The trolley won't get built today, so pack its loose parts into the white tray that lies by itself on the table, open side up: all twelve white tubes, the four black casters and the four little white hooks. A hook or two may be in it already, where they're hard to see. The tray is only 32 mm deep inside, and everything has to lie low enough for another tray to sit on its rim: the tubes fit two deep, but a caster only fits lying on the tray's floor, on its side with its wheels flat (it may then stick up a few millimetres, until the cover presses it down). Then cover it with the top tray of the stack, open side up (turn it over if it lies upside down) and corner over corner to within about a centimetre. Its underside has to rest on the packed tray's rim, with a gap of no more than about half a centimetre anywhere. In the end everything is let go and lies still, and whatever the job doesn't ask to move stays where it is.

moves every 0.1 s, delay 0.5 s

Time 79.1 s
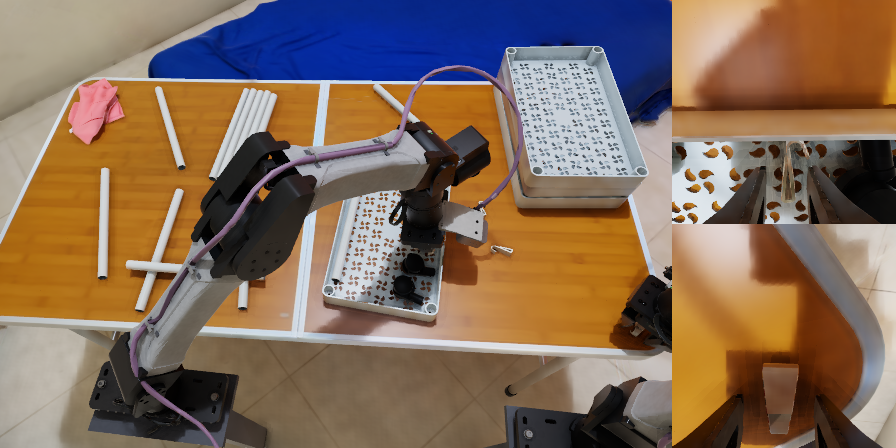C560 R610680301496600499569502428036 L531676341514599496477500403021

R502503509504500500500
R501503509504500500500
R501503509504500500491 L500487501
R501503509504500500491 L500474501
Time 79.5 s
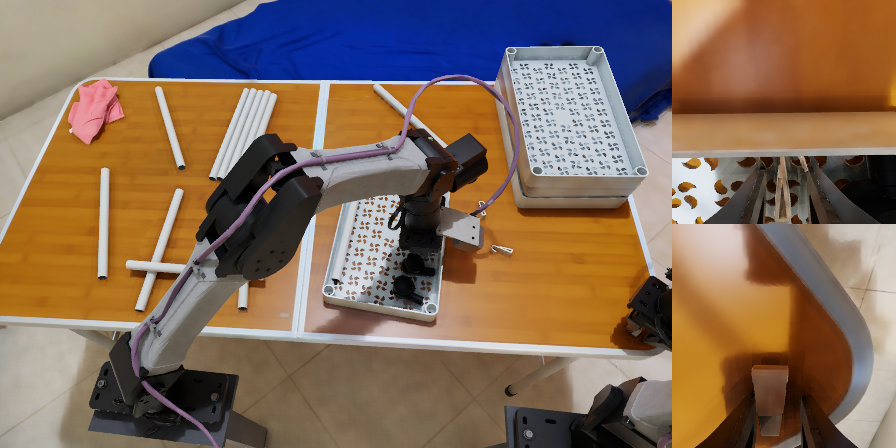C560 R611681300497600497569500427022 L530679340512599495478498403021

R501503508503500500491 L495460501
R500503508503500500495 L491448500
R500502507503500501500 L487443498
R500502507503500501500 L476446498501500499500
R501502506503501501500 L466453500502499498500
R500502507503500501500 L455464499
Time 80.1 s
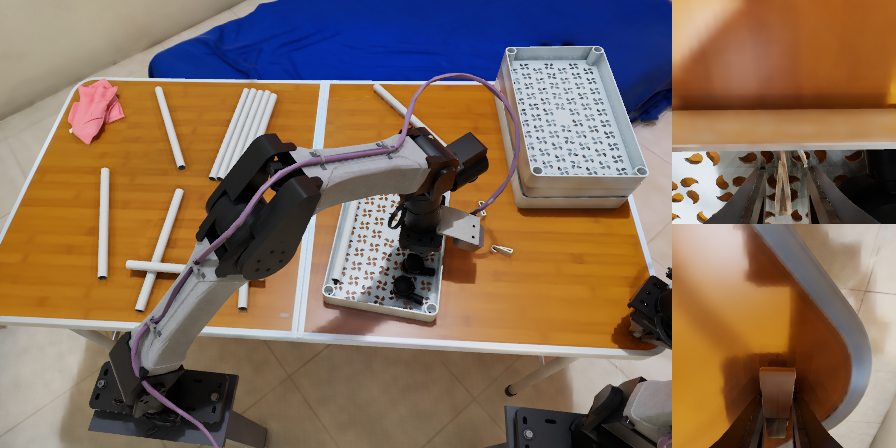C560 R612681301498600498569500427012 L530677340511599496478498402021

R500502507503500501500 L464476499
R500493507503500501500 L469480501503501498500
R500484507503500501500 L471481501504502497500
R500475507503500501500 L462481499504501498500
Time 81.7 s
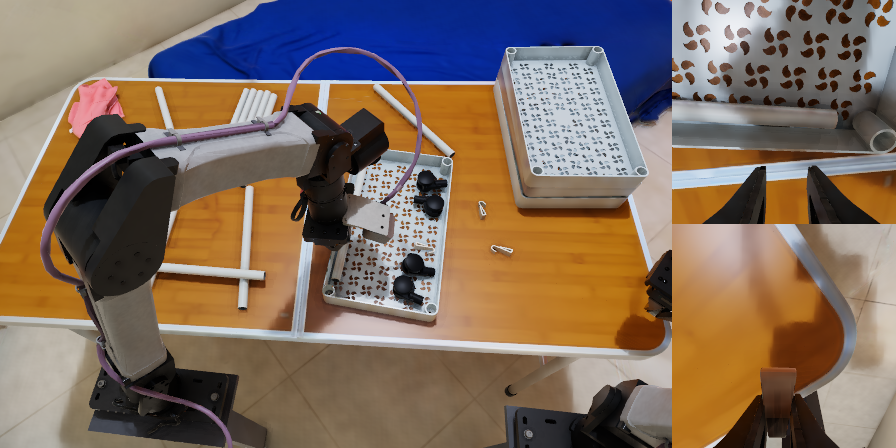C560 R610666305498600501573502432012 L490663336505600495485496401021

R486488513502486499500 L467487497502502499500
R486490512502486499500 L468487497502502499500
R484491512502485499500 L465488495502503500500
R481491515501482499500 L456489493
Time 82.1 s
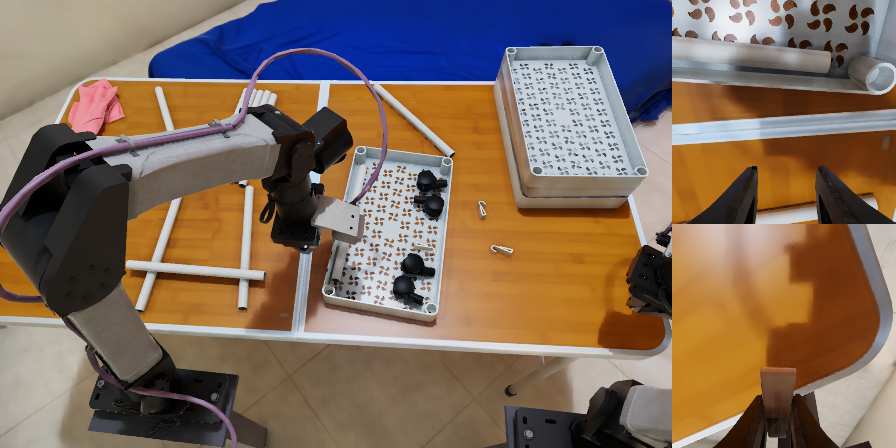C560 R604665307497600499582502443012 L479662336504600496486497401035

R486491513502486499500 L466489494502503500500
R487491513501486499500 L466489493501503501500
R485492513501486499500 L464490492501504501500
R481491516501483499500 L456491491500503502500
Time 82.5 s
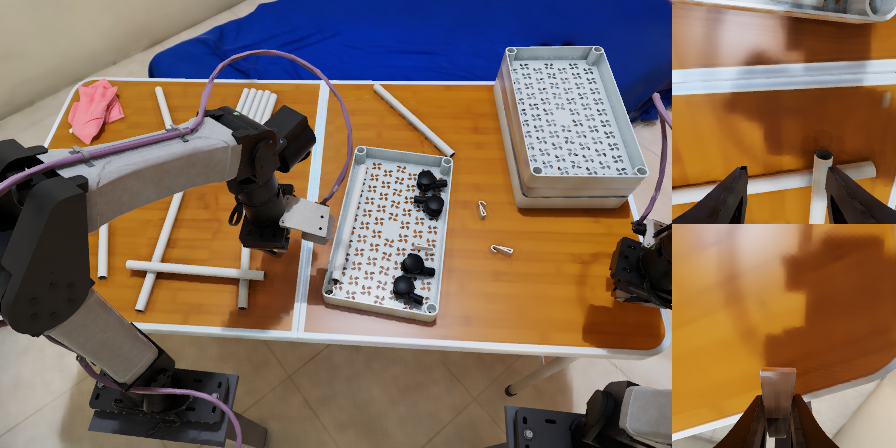C560 R598664311498600500590502457012 L466661335504600497488497401040

R486492513501486499500 L465491491500503501500
R486492513502486499500 L466491491500504501500
R484492514502484499500 L464492490500504501500
R480491517502482499500 L457491489500503501500
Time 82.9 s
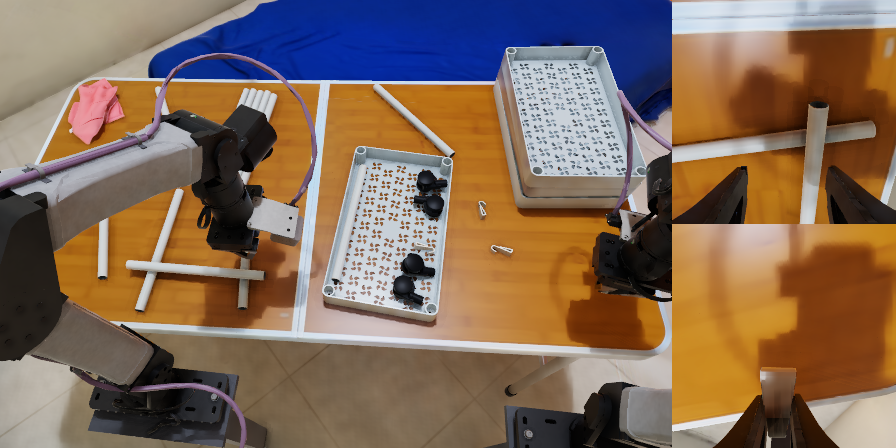C560 R594664314498600500595502469012 L456659335503600498489499401040

R475491522502478499500 L458491489500504502500
R472491524502475499500 L463491489500505502500
R469491524502473499500 L477493490500506501500
R469491524502472499500 L489494491499506500500
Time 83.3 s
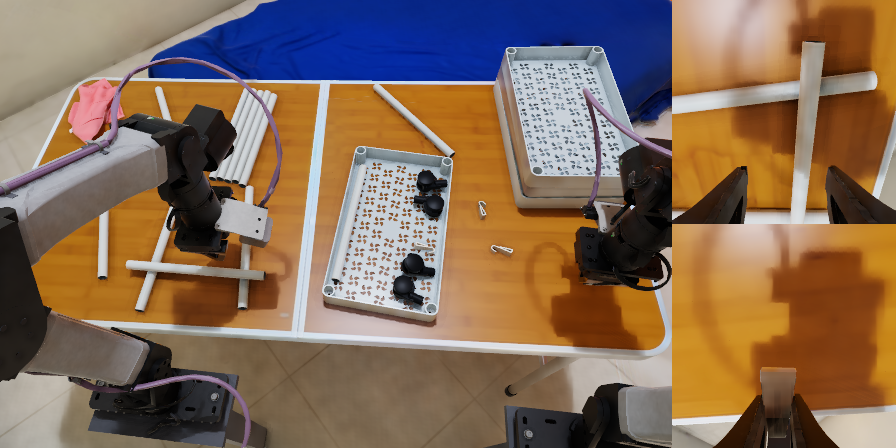C560 R588664318498600499598502483011 L444659334502600499491499400040

R469491524502472499500 L498495492499506500500
R469491524502471499500 L500495493500504499500
R468492523501471499500 L500495494500503499500
R468492522501471498500 L500495494
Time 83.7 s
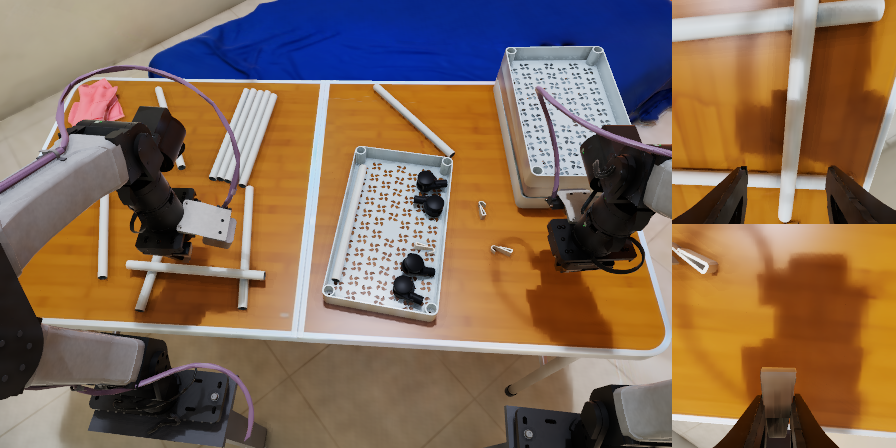C560 R580663324498600499600502505011 L431658333500600499494499400040

R468492521501471498500 L500495495
R468492520501470498500 L500496496
R480492513500479499500 L501498497
R482492512500480499500
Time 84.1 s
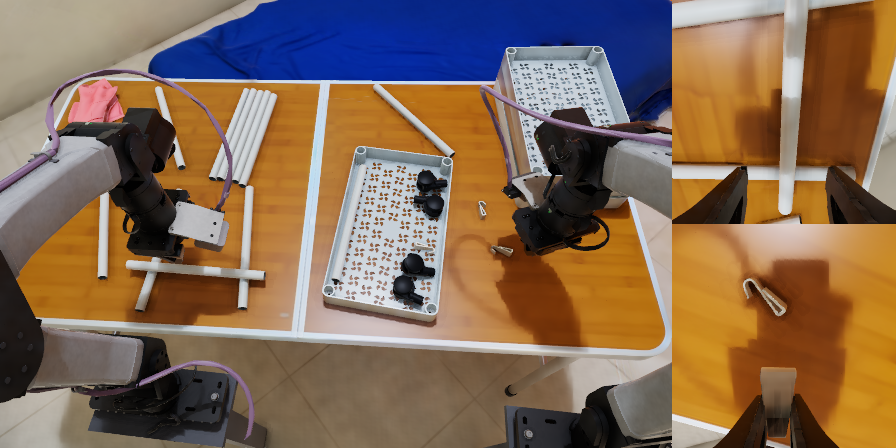C560 R568662332498600500593502536011 L429657333499600499490499400040

R484492510500481498500
R481492512500481498500
R485493508500485498500
R489494506500487498500
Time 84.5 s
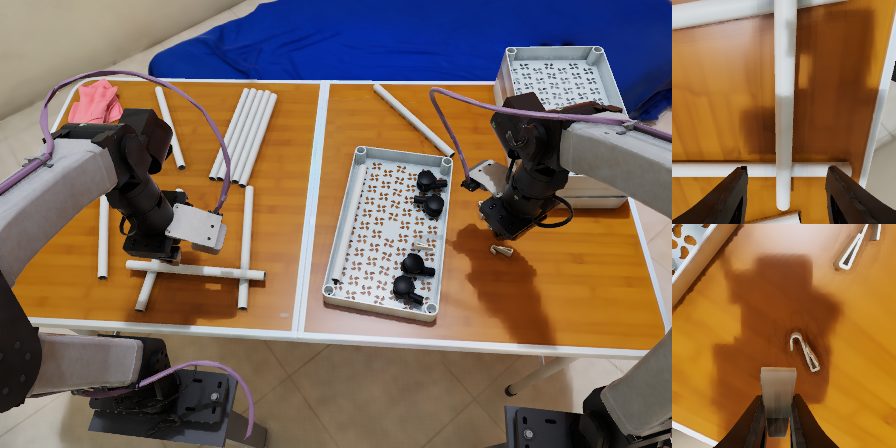C560 R559662339498600501582501557011 L429656332499600499489499401040

R492494505500489498500
R490494506500489498500
R490493506500490499500
R491493505500490499500
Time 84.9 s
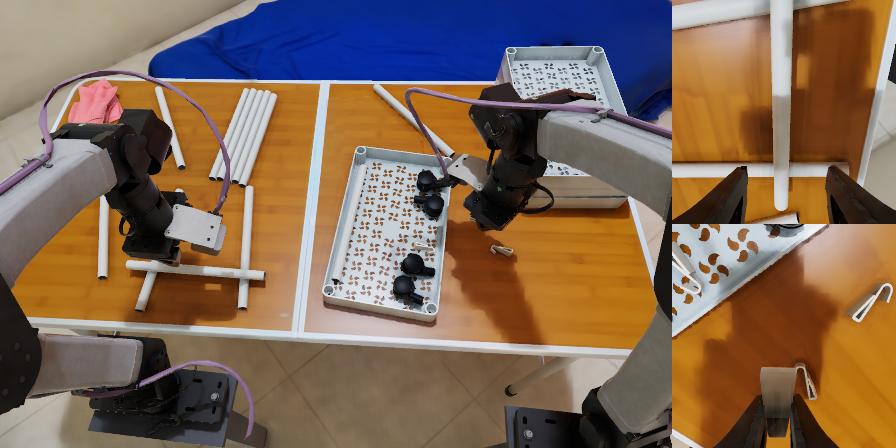C560 R552662343498600501570501572011 L429656331500600499489499401040

R492493504500490498500
R491494504500490498500
R492494503500492498500
R495494502500494499500
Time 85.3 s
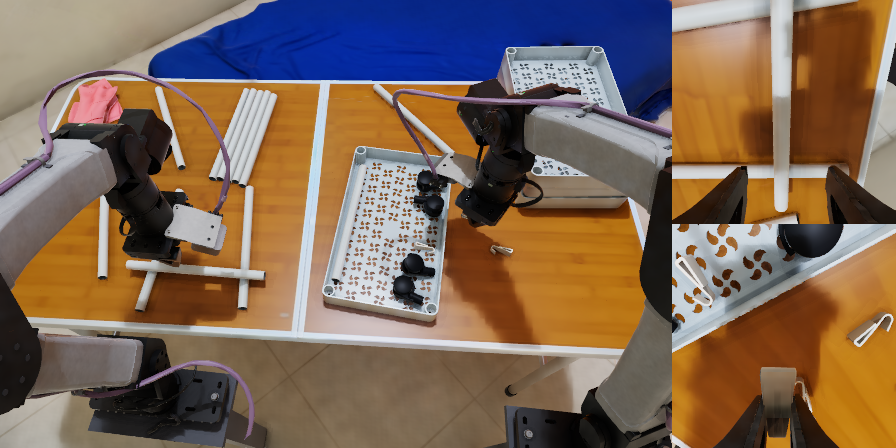C560 R550662345498600501564501577011 L429656331500600499489499401040

R498494501500496499500
R499494500500497499500
R499494501
R499494501
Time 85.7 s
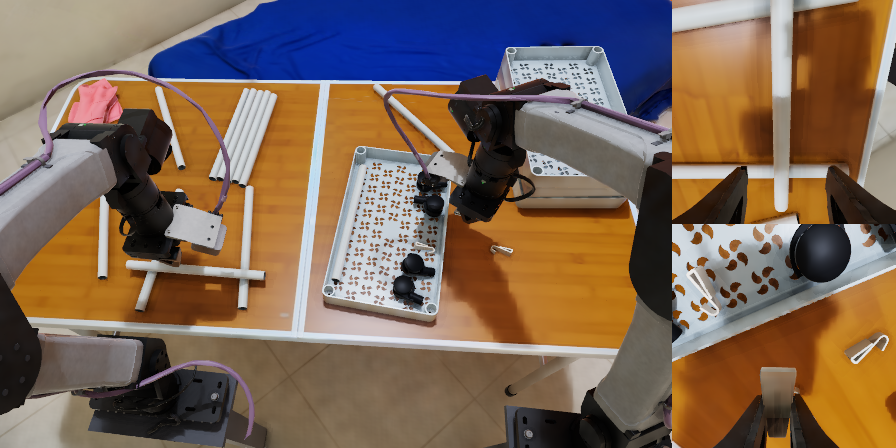C560 R547662347498600501558501582011 L429656331500600499489499401040

R499495501
R500498499
hold
hold
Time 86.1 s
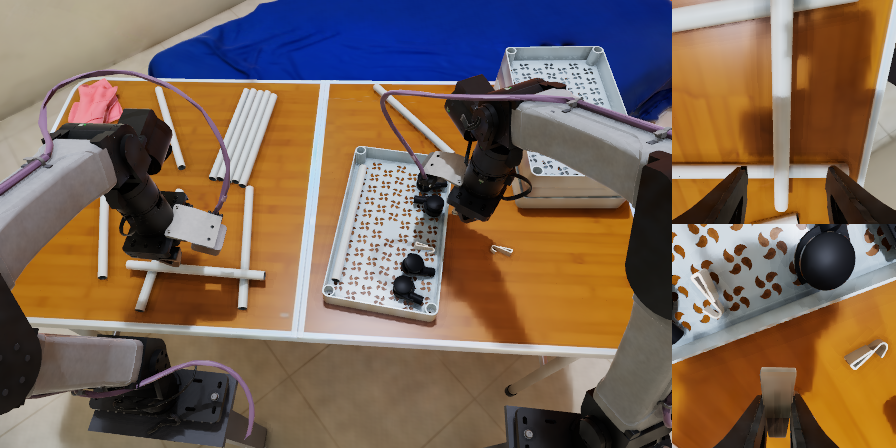C560 R547661347498600500556501583011 L429656331500600499489499401040

hold
hold
hold
R494500503500496500500 L500512502
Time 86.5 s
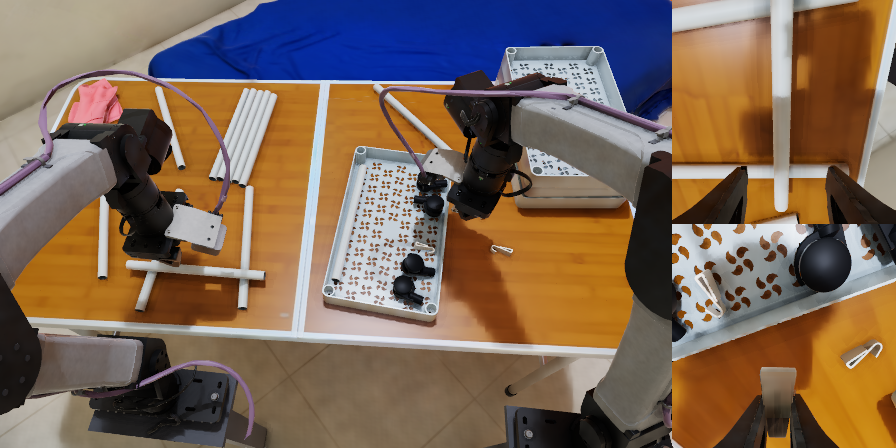C560 R547660347498600501555500583011 L429656331500600499489499401040

R489501506500492499500 L501524502500501500500
R482501510500488499500 L502538502
R479501511500484499500 L503546502
R483500509500486500500 L502539505
R481502510500484500500 L502533508
R479503511499481499500 L502528509503501500500
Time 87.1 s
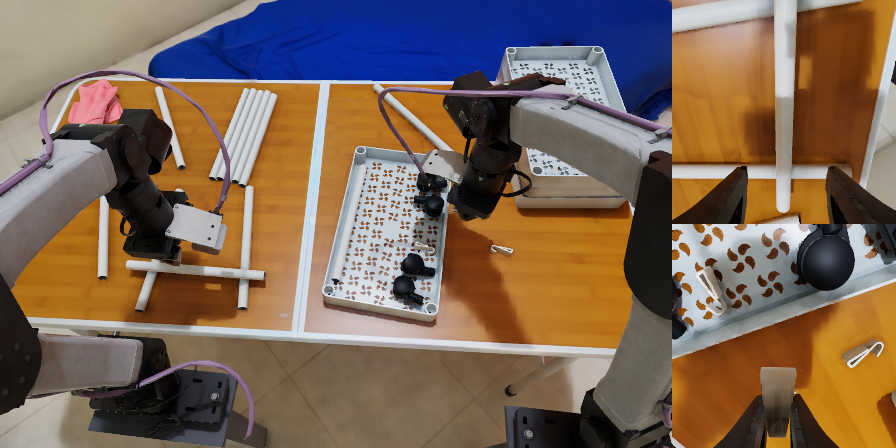C560 R546660347499600500553500585011 L429657332500600500489500401040

R480518510499483499500 L501526507
R485532507499486499500 L501524504
R493535502499491499500 L501518503
R498536503500495500500 L501513502
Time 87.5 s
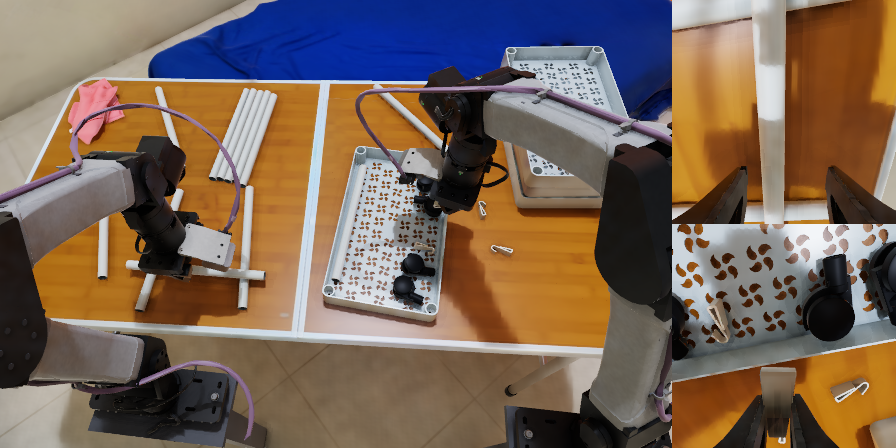C560 R539661351500600501541500591011 L429669330500600497489497401040

R499536502 L500509500
R499532502 L500507499
R499529502 L500506497
R499519502 L500506496497501501460
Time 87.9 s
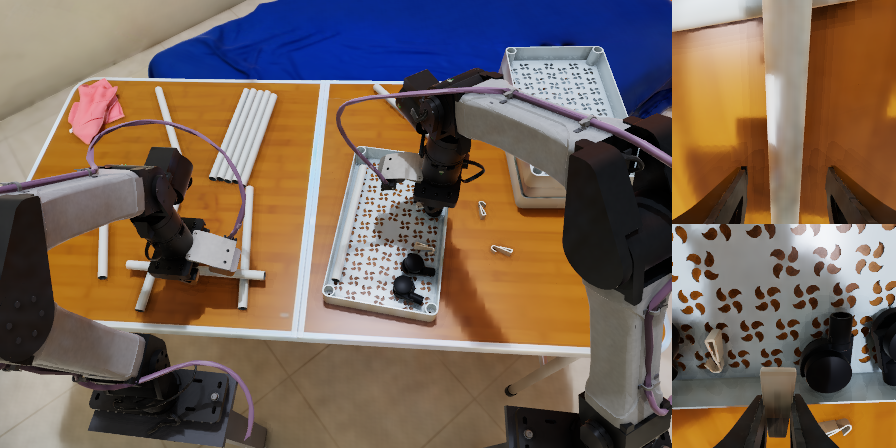C560 R533666354500600500525500597011 L430676332500600499488499401040

R499511502 L500505495497501501460
R500507501 L500505495497501501482
R501506499 L499505495497500501486
R501506498 L499505495498500501486
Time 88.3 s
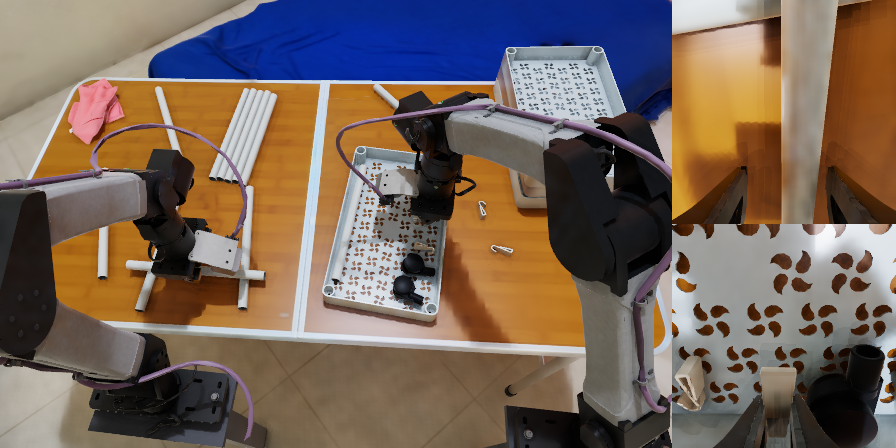C560 R533676354501600499522501597011 L430678333500600501488501401040

R502506497 L499504495498500500486
R502505497499500500510 L499505495
R501503498499500500510 L500505495
R501501500500500500508 L500504495
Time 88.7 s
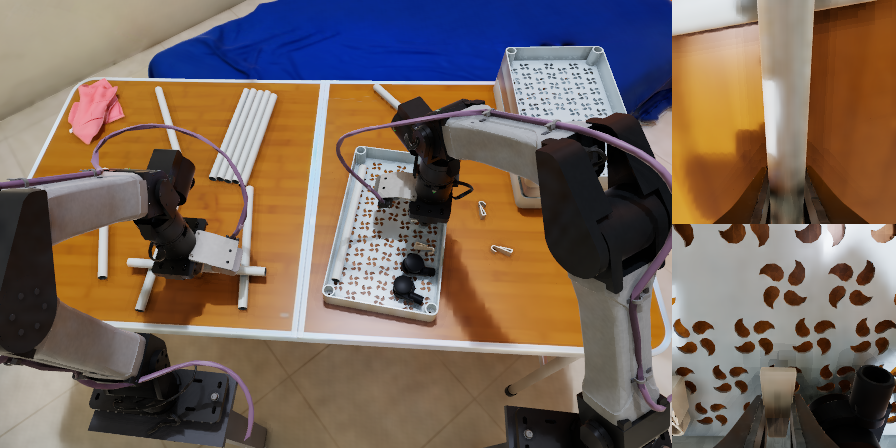C560 R532678355500600501522499598011 L430678333500600501488501401015

L499504495
L500504495
L500504495
L499492495
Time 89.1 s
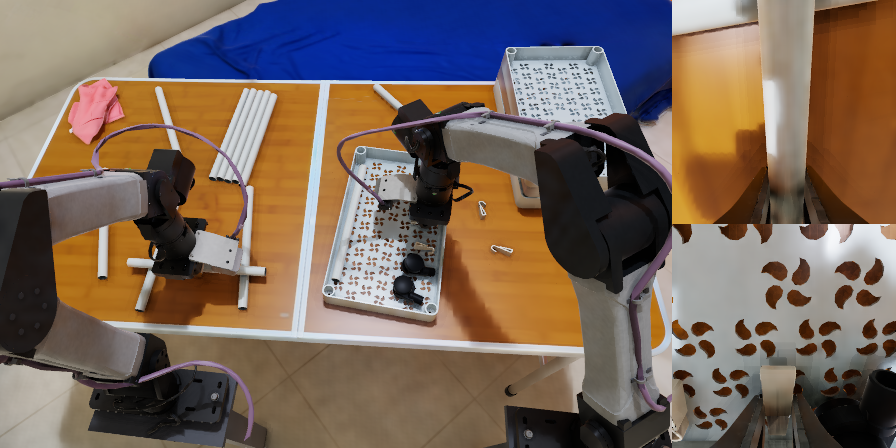C560 R533680355500600500522500598020 L430678333500600501488501401015

L499479495
R501489499 L505461497498497500490
R501477499 L512443503499494500490
R502463498 L521450509501488500490
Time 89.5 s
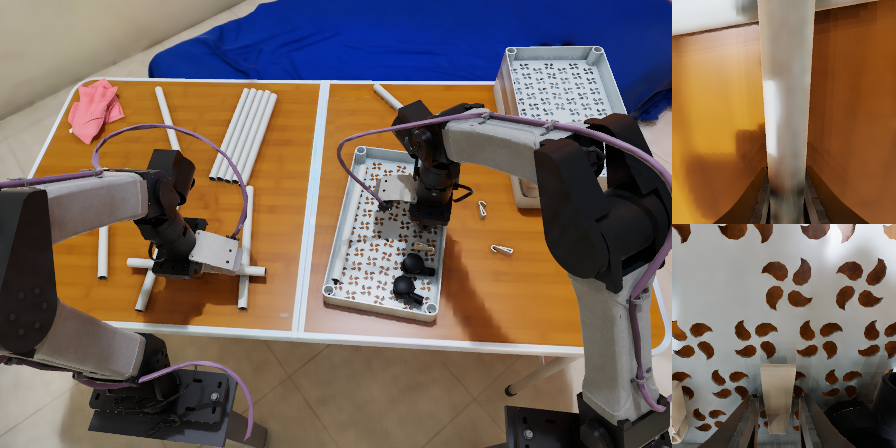C560 R533680355500600500522500598021 L430678333500600501488501401015

R503449500 L526467506500483500490
R502443502503500502500 L524484499497481500490
R514446496503501502500 L524491501497479501490
R527455489503501501500 L525491508499477500490
R535465485 L526491512501478500490
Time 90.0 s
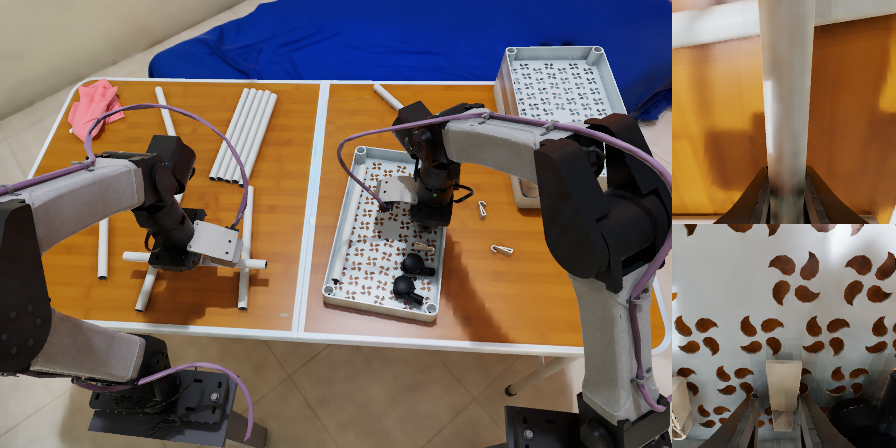C560 R533679353502600497522502598021 L434666335500600501491501400015

R541475481501502500515 L526490513502477500490
R540480481501501501515 L527490513502477500490
R538483483502501501508 L527490513502478500490
R537483486503501502500 L528491514502477500490
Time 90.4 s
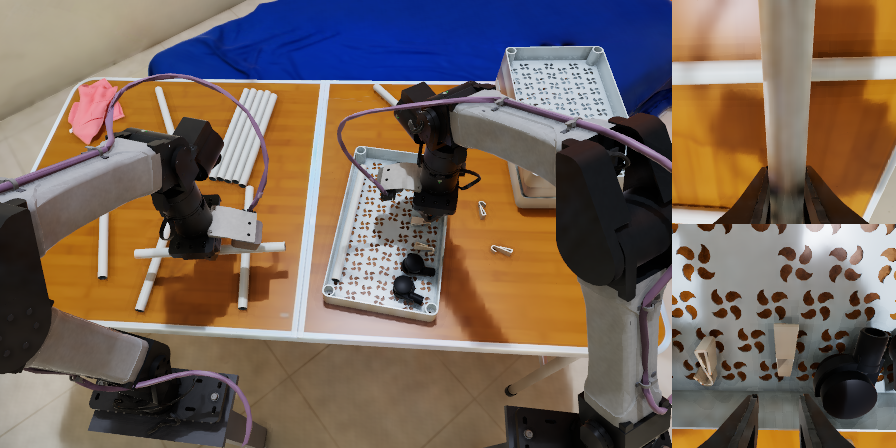C560 R535667353500600500521500598021 L442664335499600497506497400015

R537483488504500502500 L529491515502476499490
R532484489504500502500 L527491514503478499490
R528485491505499501500 L531491515503476499490
R524486492505499501500 L536490516502473499490
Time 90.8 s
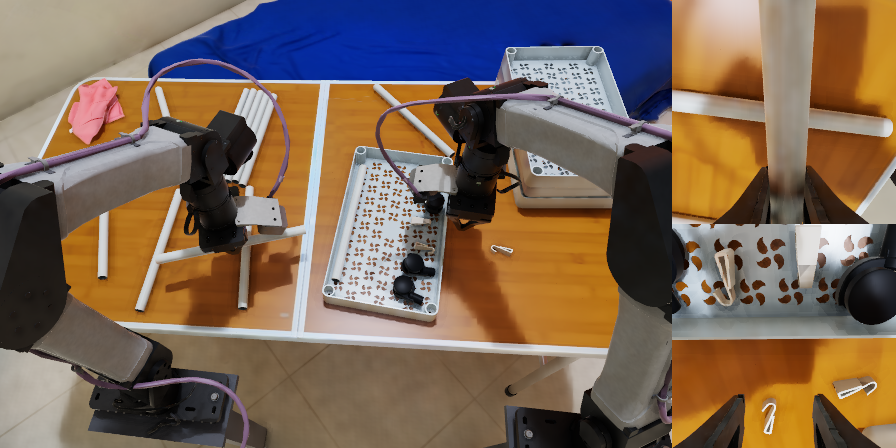C560 R549664345502600496525503597035 L451664337499600497524497403015

R515487496504499501500 L541490518502471499490
R508488500504499501500 L542490518502469499490
R502489502504499501500 L541490517502469499490
R500490502504499501500 L541491516501468500490
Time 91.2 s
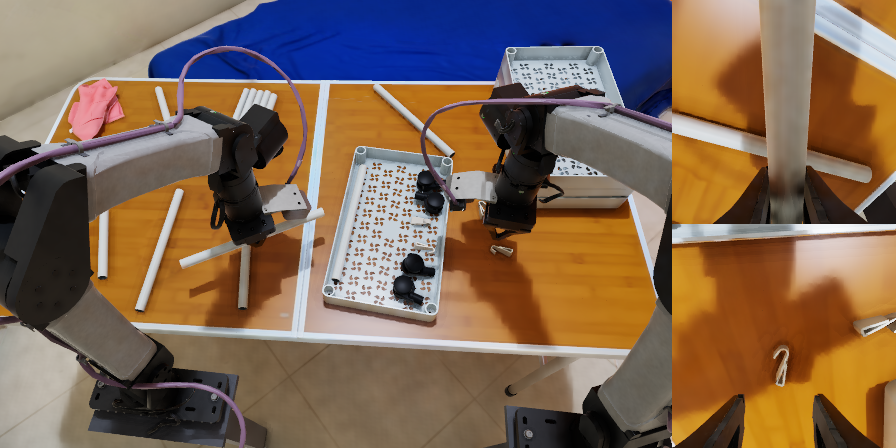C560 R561662340501600496527503596035 L460664340499600497542498409015

R500490502503500501500 L541491516501468500490
R500490502503500501500 L540491515501468500490
R500490501503500501500 L538491514501469500490
R500493501 L535491513501471500490
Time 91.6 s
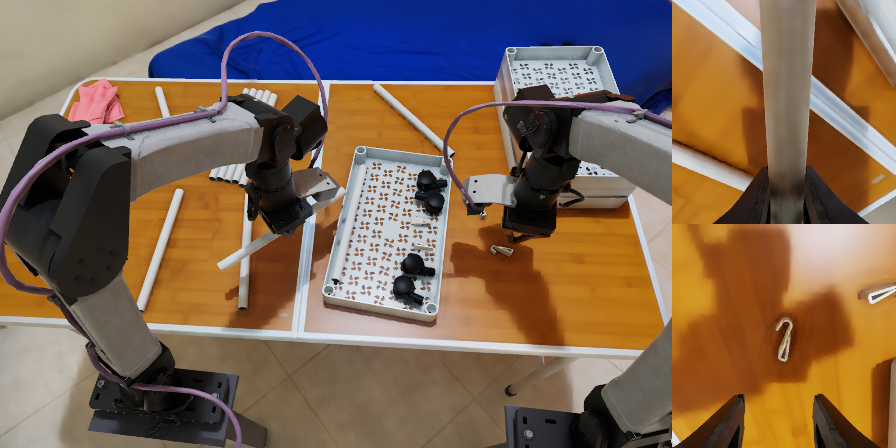C560 R564661339501600497526503596035 L474664345499600498563499422015

R500496500 L525491510501477500490
L520491509500480500490
L516492507500482501490
L516492508501484501490
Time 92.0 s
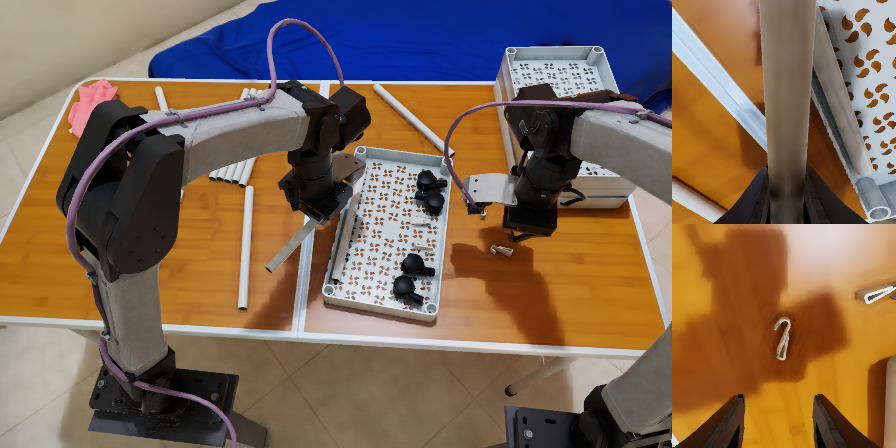C560 R564660339501600499526501597035 L487663349499600498580500440015

L514493506501487501490
L510493505501489501490
L508492506501491500490
L507492507501492500490
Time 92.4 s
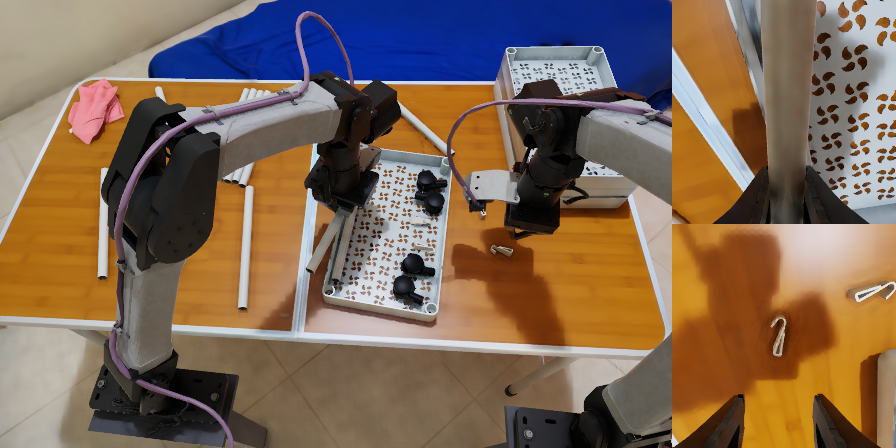C560 R564658340500600501526499597035 L496663351500600498591500458015

L508493506501493500490
L509493506501493500490
L508494505501494501490
L504493504501496501490
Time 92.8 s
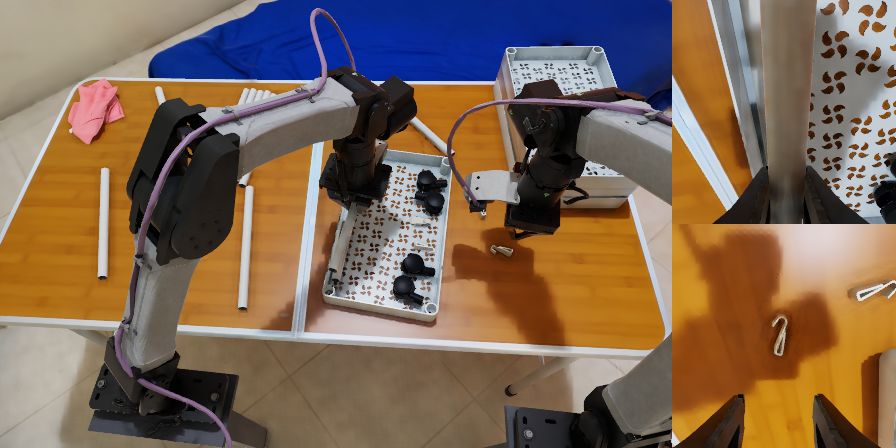C560 R564658339500600500526499597035 L502663353499600498595500470015

L501493503501497501490
L499493503
L500493504
L501493504
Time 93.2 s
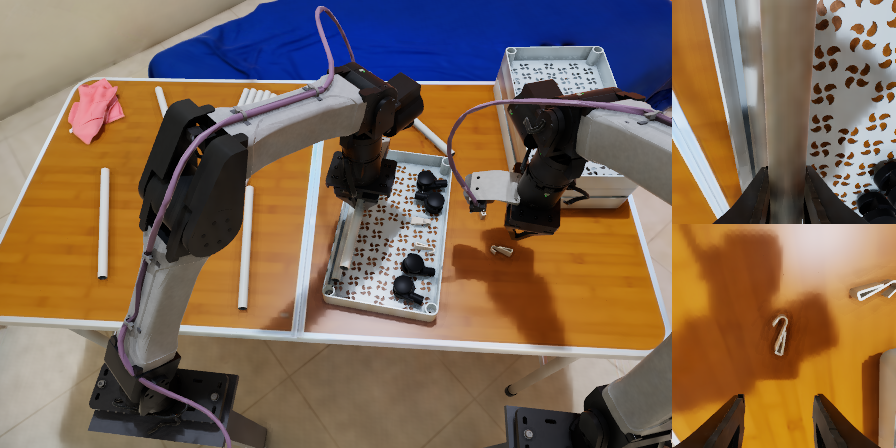C560 R564658339500600500526500597035 L504663354500600498597500476015

L500494504
L499497502
L498499501
L499499502
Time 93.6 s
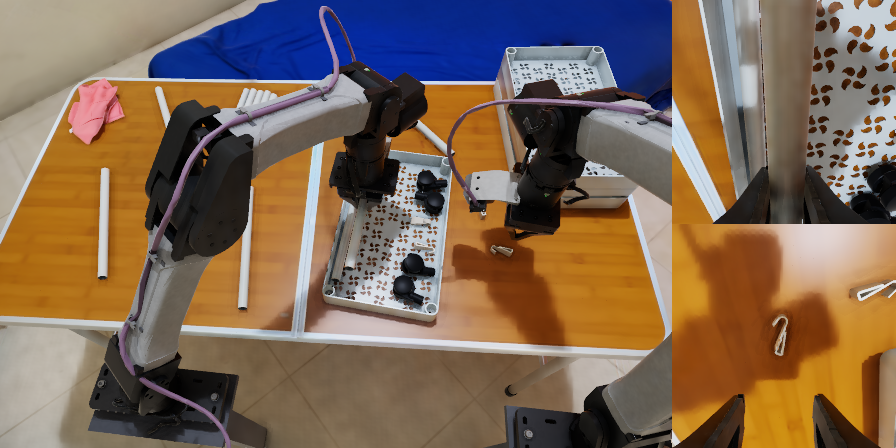C560 R564658339500600500526500597035 L505662354499600497598500478015

L499499502
L499499502
hold
hold
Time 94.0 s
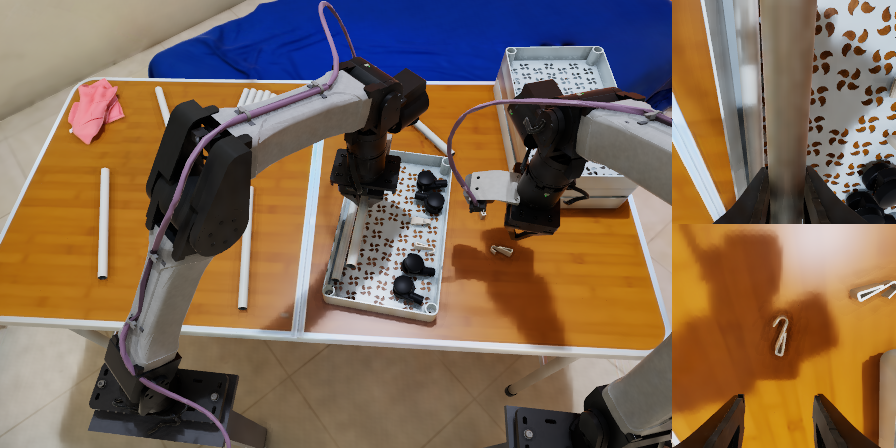C560 R564658339500600500526500597035 L505661354499600497598500478015

R500512501500502500500 L500513500
R501524501500504500500 L500525499
R501538501500505500500 L499539499
R502548499499507500500 L499546499
R501541502501506500500 L502540501501501499490
R500534505503504500500 L502535503
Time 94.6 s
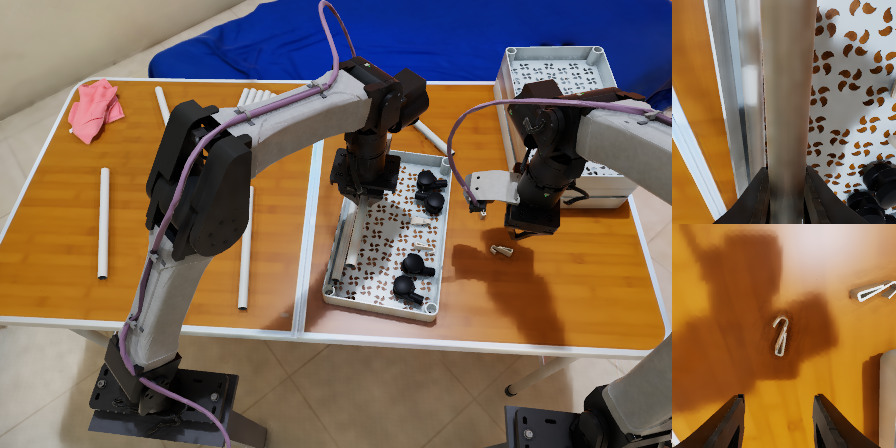C560 R564658339500600500526500597035 L505661354499600498598501478015

R499528507504503501500 L502530503502501498490
R499526505503502501500 L497522504502501498490
R500527502 L492517503
R500519501 L493511502
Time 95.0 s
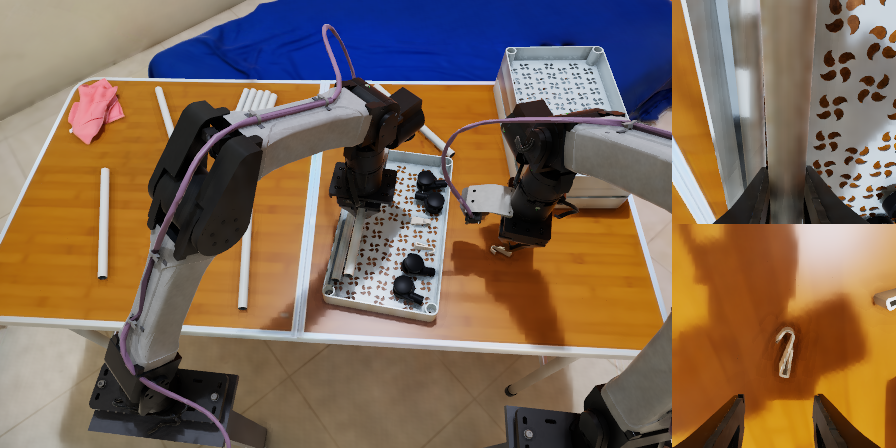C560 R565671338501600496530503595035 L504673353497600497598502478015

R500511501 L495506503
R500505500 L496504503501501499514
R500504499 L495504502501500499507
R501504497 L495504502501500499505
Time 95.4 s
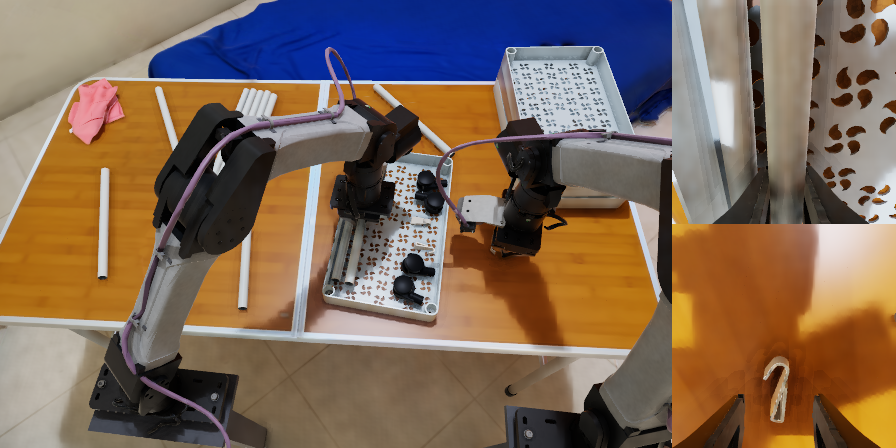C560 R565678339500600498531501595035 L504678353499600498598501478015

R501504496 L497504501
R501503496 L496504501
R500502497 L496504501
R500502497 L496504501
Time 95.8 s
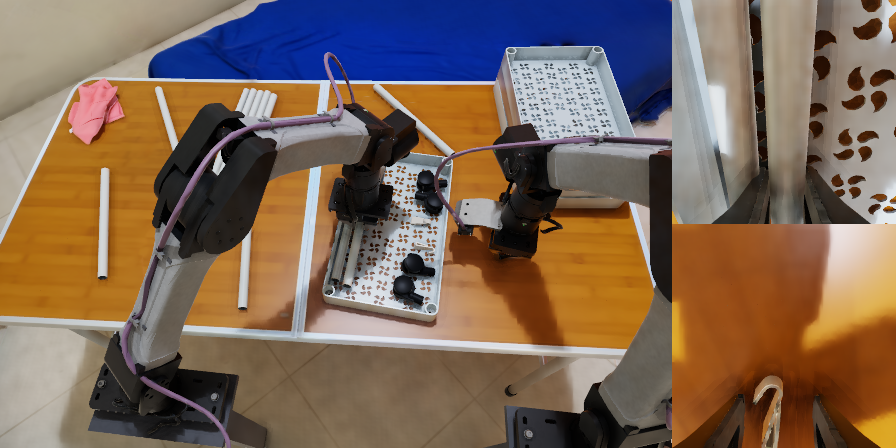C560 R565680340500600500531500595035 L503680353499600498598501478020

R500502497 L496504501
R500502497 L497503501
R500502498500500499466 L497491501
R500502498499500499465 L496478501
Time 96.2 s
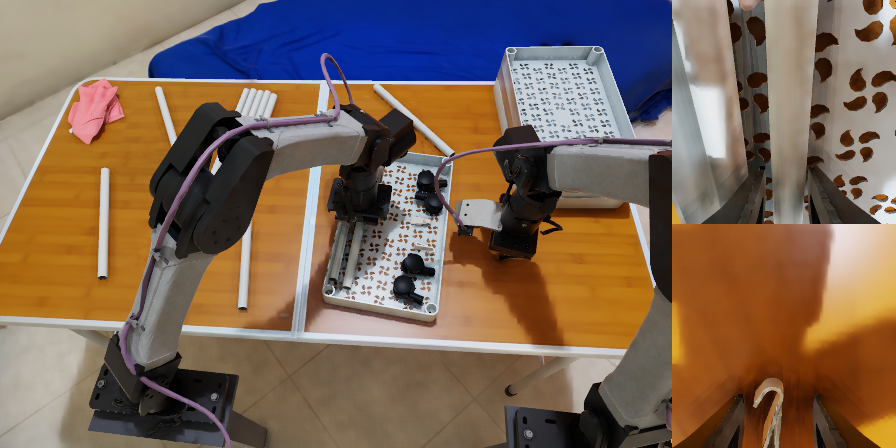C560 R565681340500600500532500595035 L503680353500600499597499478021

R501501499500500499485 L493464501
R501501499500500499490 L492450500500499501500
R501501499500500499490 L493440499
R501494499500499499490 L481446496501497499500
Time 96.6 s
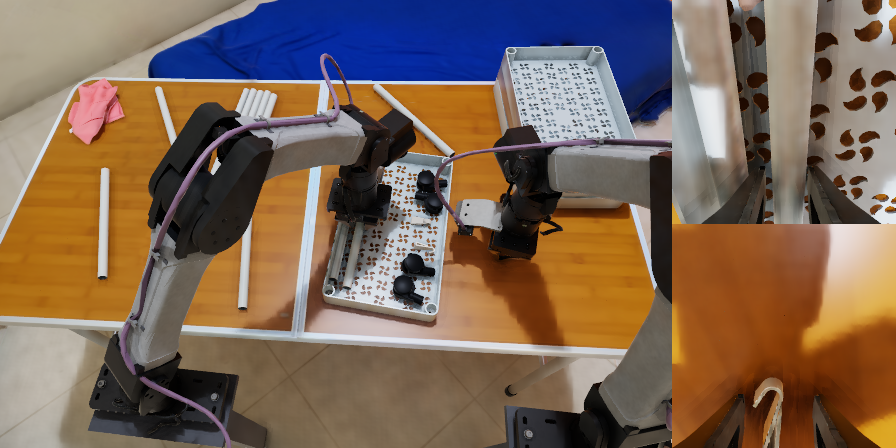C560 R565681340499600500532500595025 L503680353500600499597499478021

R501487499 L468458492501495499500
R501479499 L457471488500494499500
R501480499 L468481490499496500500
R499468502 L473485492500496499500
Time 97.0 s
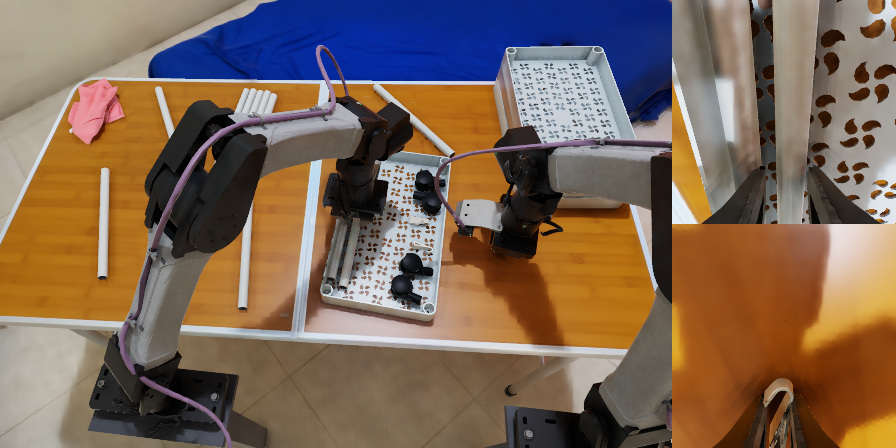C560 R565681340499600500533500595012 L500673354498600498598501479021

R498457506 L473486493501496498500
R496448508503499500490 L464486490501495498500
R497456507 L474483495502496497500
R487466504501498499490 L476483498503497496519
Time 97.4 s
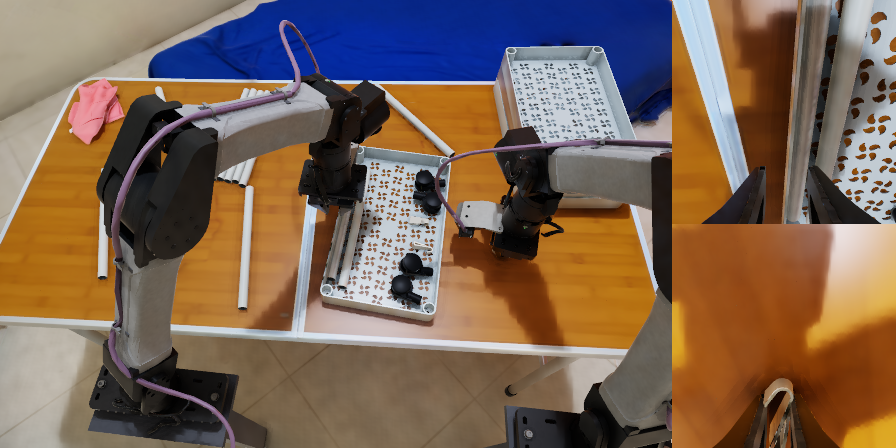C560 R565680338500600498533502595012 L488665352498600498599502485021

R476474501500497499490 L475486496503497497519
R466474504500496499490 L466488492502496497511
R473479505501497499490 L474487495502496497500
R472485506500498499490 L475486496502497497500
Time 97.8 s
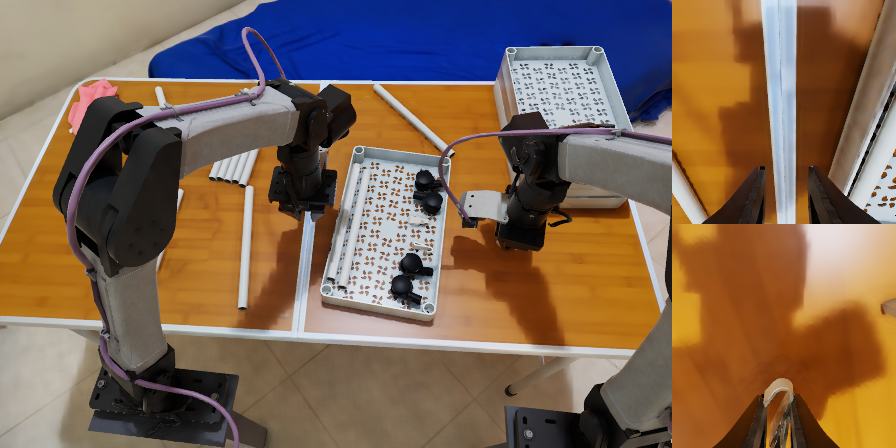C560 R564670340499600500533500594012 L476664350497600496600503492021

R469492504499498498490 L474487496502497497500
R462493507499497498490 L468488492502496498500
R459492508500496499490 L471488494502496498500
R466491508 L481488496502498498500
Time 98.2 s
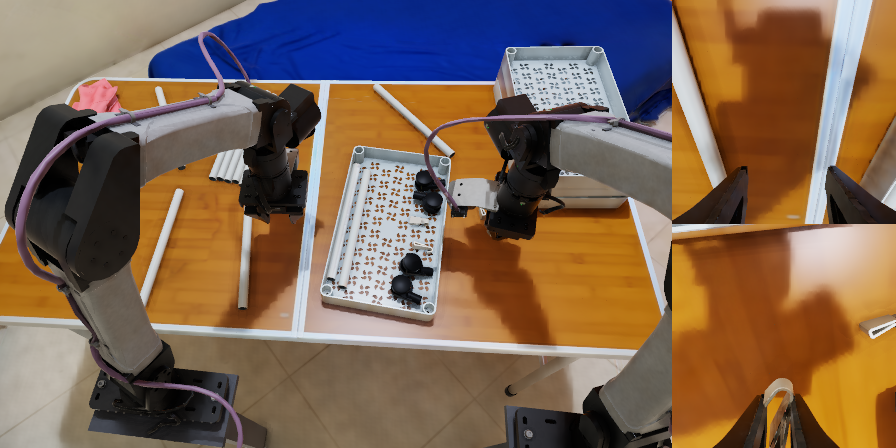C560 R556664341499600501529499596012 L465663348497600497600502498040

R473491507501498499490 L489490498
R478492505 L492491497
R481493504 L494491497501500498500
R484493504 L498491498
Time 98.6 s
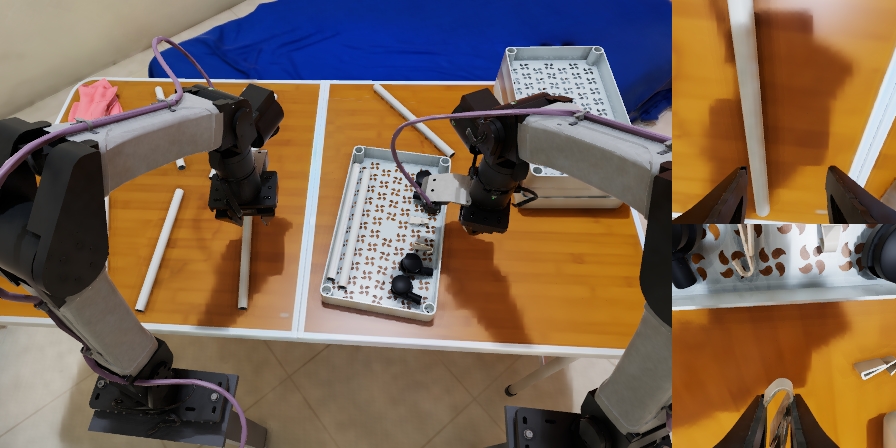C560 R545663343499600499526501597012 L455662347498600497600502504040

R486493504500498499490 L501491499
R487493504 L503491499
R487493504 L503491499
R487493503 L503491499
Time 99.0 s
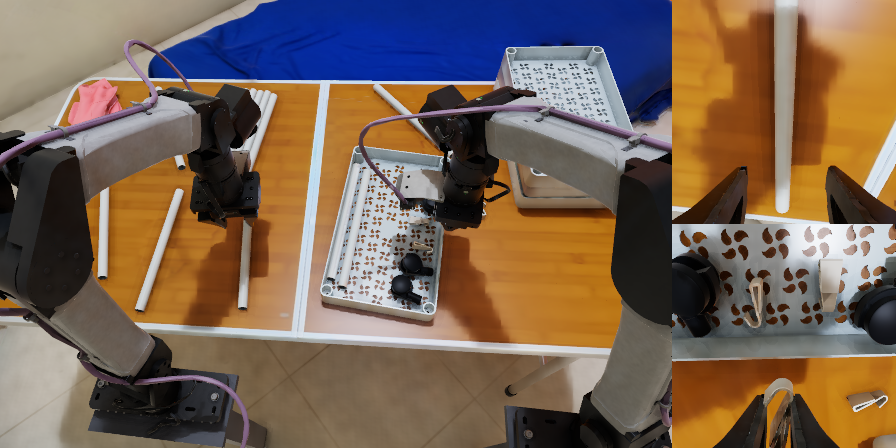C560 R539663344499600500524500597012 L451661346498600497600502505040

R487493503 L503492499
R490494503 L503494498
R493494503 L503497499
R495494502 L502498500
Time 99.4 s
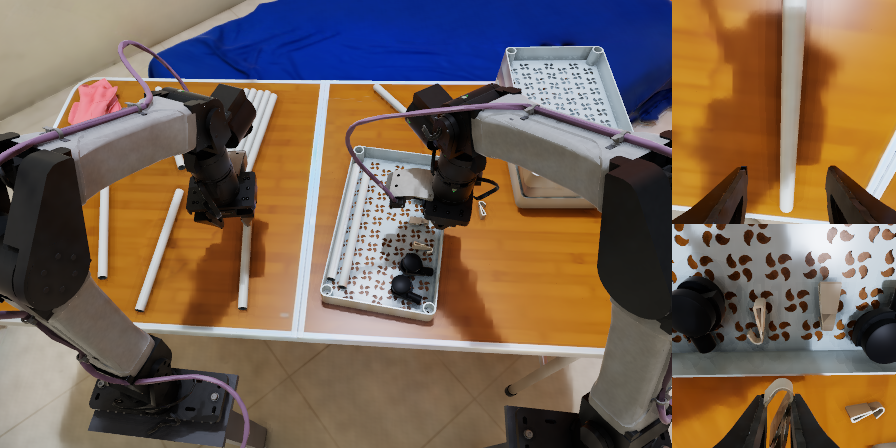C560 R535663345500600499524501597012 L450661346498600497600502505040

R495494503 L503498501
R495494503 L503498502
R495494503 L502498502
R496495502 L501499502
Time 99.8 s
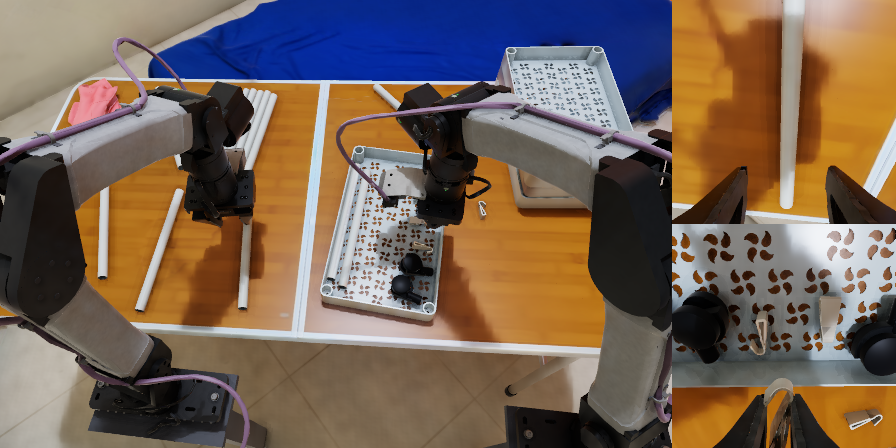C560 R533662345500600499524501597012 L449660346499600498600501505040

R498497501
hold
hold
hold
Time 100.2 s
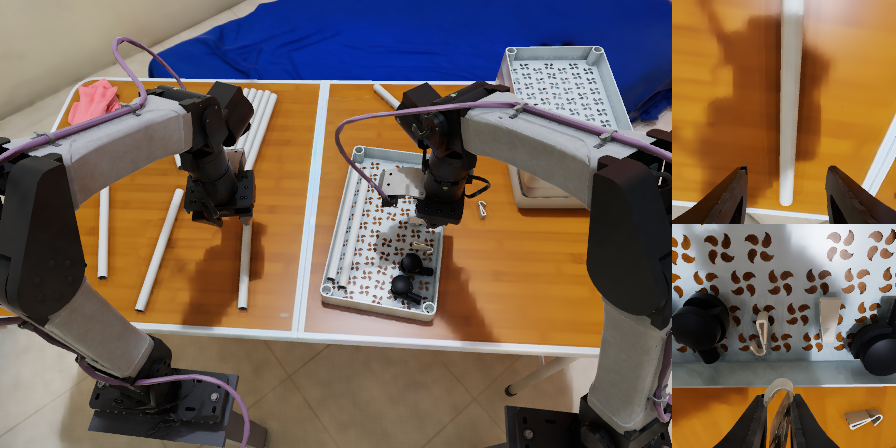C560 R532662345500600499524501597012 L450659346499600498600501505040

hold
hold
R500509502
R499518502
